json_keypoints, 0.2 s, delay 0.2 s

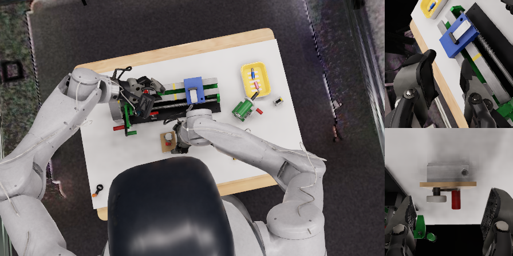R 312 -28 56, 3 32 -95, -100 7 0, 78. L 453 -7 213, -9 -84 -53, -64 46 -62, 25. Camera 155 -49 1361, 14 -3 -99, -20 -98 0
{"right": {"points": [309.1, -66.1, 170.2, 360.8, -31.6, 56.6, 263.4, -24.4, 56.4]}, "left": {"points": [464.0, 94.2, 276.5, 439.3, 3.3, 198.9, 467.6, -17.1, 226.6]}}

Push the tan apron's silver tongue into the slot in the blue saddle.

{"right": {"points": [311.7, -58.9, 162.4, 366.8, -24.1, 48.4, 260.1, -17.1, 49.1]}, "left": {"points": [463.8, 94.3, 276.2, 439.1, 3.4, 198.6, 467.4, -17.0, 226.3]}}
